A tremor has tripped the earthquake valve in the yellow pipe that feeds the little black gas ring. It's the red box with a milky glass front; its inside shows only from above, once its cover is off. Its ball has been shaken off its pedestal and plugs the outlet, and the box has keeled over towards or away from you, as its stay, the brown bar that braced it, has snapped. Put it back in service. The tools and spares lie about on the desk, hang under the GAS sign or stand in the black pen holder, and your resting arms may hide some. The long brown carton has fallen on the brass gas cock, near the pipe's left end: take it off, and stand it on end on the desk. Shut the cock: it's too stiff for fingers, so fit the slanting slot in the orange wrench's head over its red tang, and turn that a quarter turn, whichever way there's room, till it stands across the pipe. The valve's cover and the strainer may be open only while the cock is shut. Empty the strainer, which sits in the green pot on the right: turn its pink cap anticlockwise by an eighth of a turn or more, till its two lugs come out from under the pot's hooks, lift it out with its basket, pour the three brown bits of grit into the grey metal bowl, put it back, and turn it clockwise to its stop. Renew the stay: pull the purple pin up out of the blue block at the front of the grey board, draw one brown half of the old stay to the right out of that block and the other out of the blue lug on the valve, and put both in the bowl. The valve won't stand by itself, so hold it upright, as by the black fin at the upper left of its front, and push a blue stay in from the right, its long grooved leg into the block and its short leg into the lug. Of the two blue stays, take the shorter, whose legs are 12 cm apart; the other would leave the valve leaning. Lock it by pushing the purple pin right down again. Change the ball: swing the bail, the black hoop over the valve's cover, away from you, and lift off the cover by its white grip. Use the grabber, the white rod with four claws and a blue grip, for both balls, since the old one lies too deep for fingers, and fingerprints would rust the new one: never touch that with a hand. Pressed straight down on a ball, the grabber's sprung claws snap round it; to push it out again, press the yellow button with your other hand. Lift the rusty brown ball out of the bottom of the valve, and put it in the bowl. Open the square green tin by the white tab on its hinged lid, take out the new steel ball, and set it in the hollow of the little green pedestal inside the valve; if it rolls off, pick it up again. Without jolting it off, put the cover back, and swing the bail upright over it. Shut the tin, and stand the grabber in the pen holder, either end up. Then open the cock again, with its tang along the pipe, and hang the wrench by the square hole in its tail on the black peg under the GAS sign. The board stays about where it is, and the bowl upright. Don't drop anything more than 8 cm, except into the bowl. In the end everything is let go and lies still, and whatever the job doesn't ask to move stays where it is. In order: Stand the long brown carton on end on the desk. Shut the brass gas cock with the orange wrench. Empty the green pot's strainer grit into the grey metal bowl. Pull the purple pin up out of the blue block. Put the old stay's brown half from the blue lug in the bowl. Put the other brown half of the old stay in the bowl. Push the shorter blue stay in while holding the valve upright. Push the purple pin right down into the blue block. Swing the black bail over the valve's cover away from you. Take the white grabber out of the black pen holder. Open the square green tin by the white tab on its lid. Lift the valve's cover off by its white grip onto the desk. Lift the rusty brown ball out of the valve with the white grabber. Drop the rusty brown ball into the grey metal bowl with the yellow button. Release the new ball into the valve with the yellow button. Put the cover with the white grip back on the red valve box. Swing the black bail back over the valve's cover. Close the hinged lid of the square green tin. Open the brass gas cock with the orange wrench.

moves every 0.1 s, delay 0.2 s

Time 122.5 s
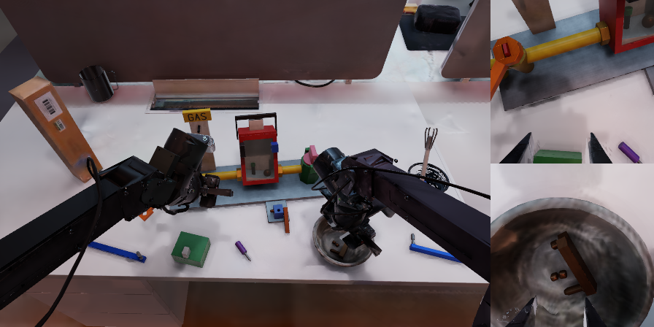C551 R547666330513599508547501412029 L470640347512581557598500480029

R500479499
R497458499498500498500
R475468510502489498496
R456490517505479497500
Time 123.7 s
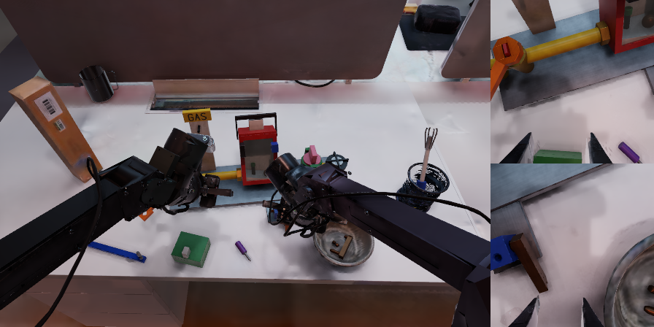C551 R523666341505593537598503480026 L470640347512581557598500480029

R488509504503486500500
R493504502501494501500
R495499502
R496499501
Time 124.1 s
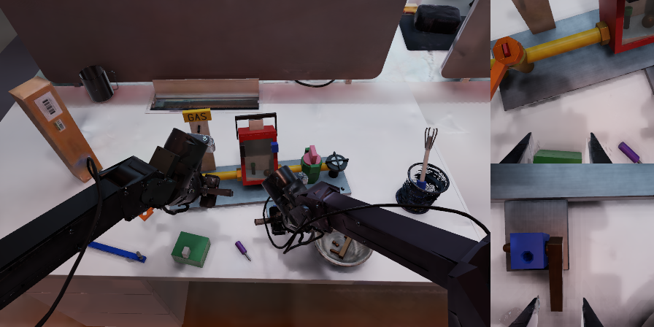C551 R518671343497590543600499508026 L470640347512581557598500480029

R497500501
R497500501
R497500501
hold
hold
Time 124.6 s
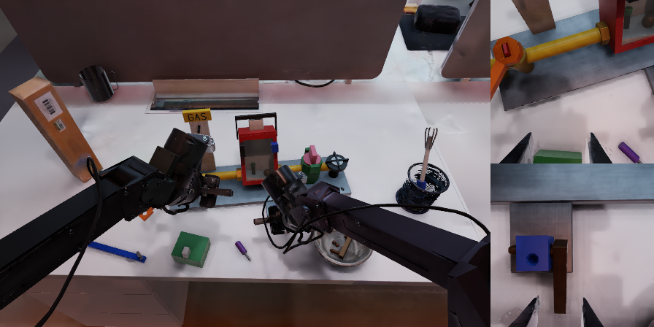C551 R518671344496590544600500508026 L470640347512581557598500480029

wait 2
R499508504499500500500
R499517508498500500500
R499518508
R499513508499500500500
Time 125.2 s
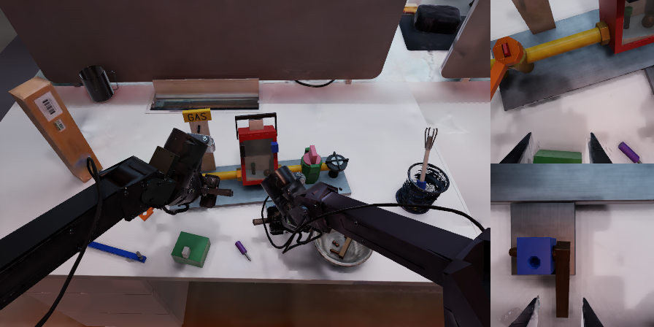C551 R518675345496591542600500508026 L470640347512581557598500480029

R499505506500500500474
R500501503500500500474
R500498502500500500488
R499497502500500500491
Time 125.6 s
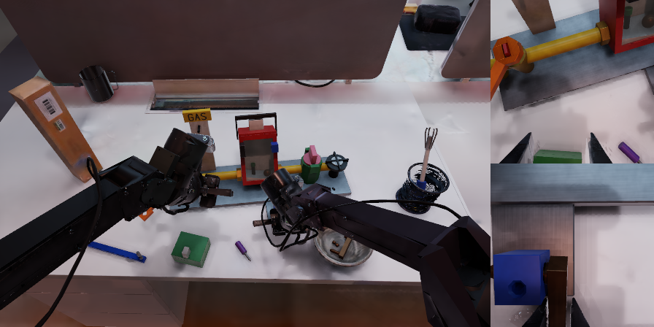C551 R518679346497591540600500508010 L470640347512581557598500480029

R499497502500500500491
R499497502501500501491
R499498502
R499498502
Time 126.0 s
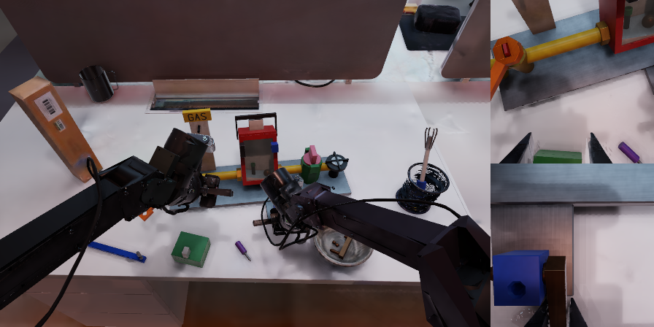C551 R518679346497592540600500509010 L470640347512581557598500480029

R499498502
R499498502
R499498502
R499498502
R499498502
R499499502
R499499501
R499498502
R500499502
R500499501
hold
